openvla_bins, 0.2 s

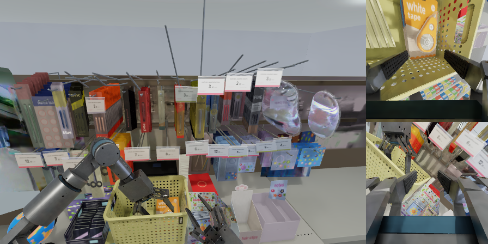R 40 277 582, -41 -26 88, 70 -70 12, 51. L -77 352 660, 46 79 41, 88 -47 -8, 84. Base. Camera 745, 2 -94 -34

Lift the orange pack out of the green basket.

128 128 128 128 128 128 138 129 134 130 128 128 127 229 128 128 128
